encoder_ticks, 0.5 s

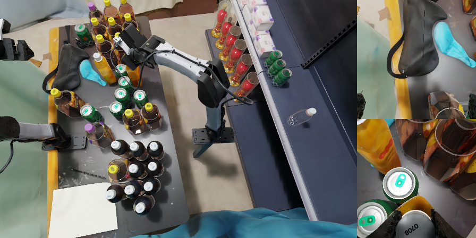R joints 50 106 95 -39 0 0, 319 25 197, 41 49 -77, 77 -64 0, 29. L joints 13 76 99 -84 6 11, 272 404 313, 48 0 -88, -1 -100 -1, 94. Camera -206 -141 896, 32 -5 -95, -6 -100 4
2622,3252,3125,1606,2051,2047,29,2191,2914,3173,1089,2119,2177,94

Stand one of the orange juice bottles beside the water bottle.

2605,3213,3192,1530,2034,2026,0,2191,2914,3173,1089,2119,2177,94
